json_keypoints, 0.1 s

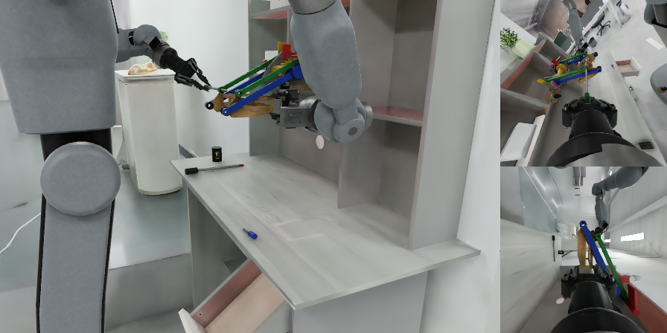R 470 10 285, -1 100 -2, 3 2 100, 41. L 383 277 313, 50 -72 -48, -70 0 -72, 15. Camera 25 -881 410, 38 88 -28, 92 -40 0
{"right": {"points": [471.3, -110.3, 286.8, 469.5, 9.2, 254.3, 471.2, 10.2, 315.4]}, "left": {"points": [322.9, 363.7, 371.4, 370.5, 277.5, 300.7, 394.9, 277.5, 325.8]}}

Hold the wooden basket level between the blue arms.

{"right": {"points": [471.2, -110.3, 286.6, 470.1, 9.5, 274.9, 470.6, 9.8, 294.9]}, "left": {"points": [322.5, 356.1, 371.3, 375.3, 269.9, 306.0, 389.3, 269.9, 320.3]}}
